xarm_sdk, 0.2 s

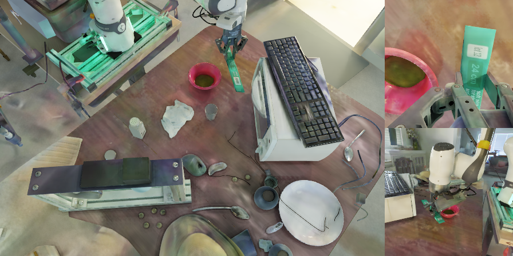R 412 264 85, 15 -16 -98, 62 78 -3, 33. Camera 812 -442 965, -30 34 -89, 76 65 -1
arm.set_servo_cartesian([412.4, 264.5, 84.9, -178.0, 12.6, 141.9])
arm.set_gripper_position(316)

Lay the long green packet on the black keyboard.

arm.set_servo_cartesian([411.3, 263.2, 86.9, -177.6, 12.2, 141.9])
arm.set_gripper_position(0)
